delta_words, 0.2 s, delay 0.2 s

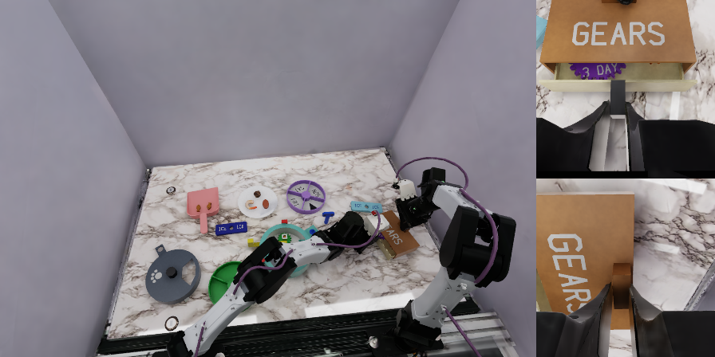R 470 822 478, -11 94 31, 94 0 33, 16. L 347 846 434, 88 37 31, 33 0 -94, 14. Camera 882, -2 76 65, 100 2 0

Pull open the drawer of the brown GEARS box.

R right 0 tipaway 0 close 13 L left 51 near 19 tipleft 1 close 13
